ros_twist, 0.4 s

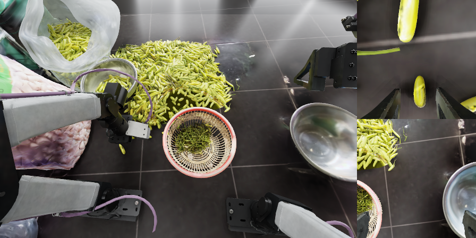R 272 -276 317, 48 1 -88, 0 -100 -1, 90. L 223 227 18, 0 0 -100, -100 -3 0, 33. Camera 48 -2 562, 43 6 -90, 7 -100 -4

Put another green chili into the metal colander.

right_twist: {linear: {x: 0.000, y: 0.000, z: 0.000}, angular: {x: 0.00, y: 0.00, z: 0.00}}
right_gripper: {position: 0.090}
left_twist: {linear: {x: -0.001, y: -0.002, z: 0.000}, angular: {x: -0.02, y: 0.00, z: 0.01}}
left_gripper: {position: 0.034}
